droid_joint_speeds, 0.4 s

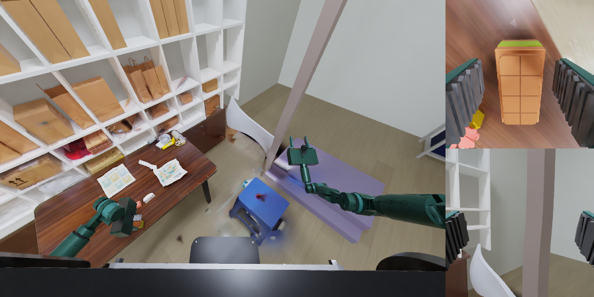R joints -71 75 114 -11 -9 -76 12, 677 -452 244, 94 0 33, 0 -100 1, 80. L joints 96 82 -80 -98 -6 91 54, 243 469 50, 0 4 -100, -98 -17 0, 49. Torso joints 10. Base. Camera 61 1 891, 64 1 -77, 1 -100 -1

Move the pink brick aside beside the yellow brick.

[0.00, 0.00, 0.00, 0.00, 0.00, 0.00, 0.00, 0.00, -0.05, -0.03, -0.18, -0.39, -0.06, 0.45, -0.19, 0.40, 0.000, 0.000, 0.000, 0.000]
